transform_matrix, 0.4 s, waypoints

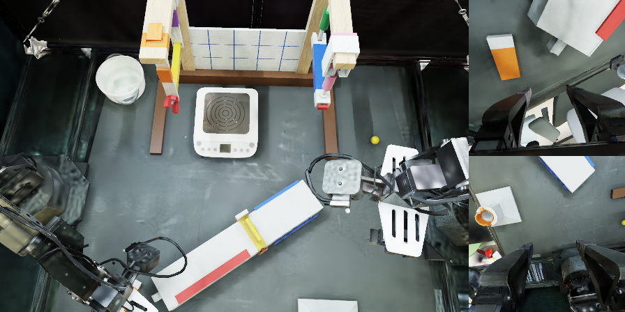R -57 -196 257, -5 8 -100, 99 -15 -6, 60. L -244 218 53, -29 -15 -95, -35 -90 25, 51. Camera -183 23 836, 36 2 -93, 5 -100 0
right matrix: 0.153 0.987 -0.048 -0.057 0.986 -0.149 0.080 -0.196 0.072 -0.059 -0.996 0.257; gripper: 0.060
left matrix: 0.892 -0.347 -0.290 -0.244 -0.400 -0.905 -0.146 0.218 -0.211 0.246 -0.946 0.053; gripper: 0.051

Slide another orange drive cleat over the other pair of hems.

right matrix: -0.017 1.000 0.003 -0.062 0.986 0.016 0.167 -0.240 0.167 0.006 -0.986 0.279
left matrix: 0.913 -0.387 -0.132 -0.225 -0.394 -0.919 -0.033 0.243 -0.108 0.082 -0.991 0.054
